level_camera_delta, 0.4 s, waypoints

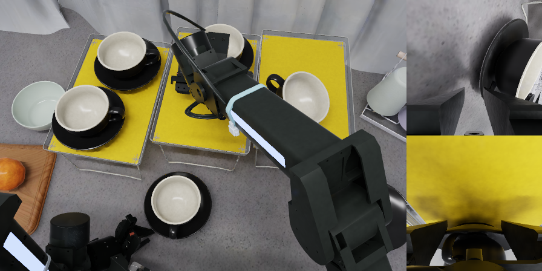R 18 601 422, 10 78 62, -99 1 16, 78. L -134 718 106, 62 68 38, 46 -72 52, 24. Camera 752, -2 90 43, 100 2 0

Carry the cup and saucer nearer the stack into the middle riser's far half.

R500498501502500500499 L500500500500500500500
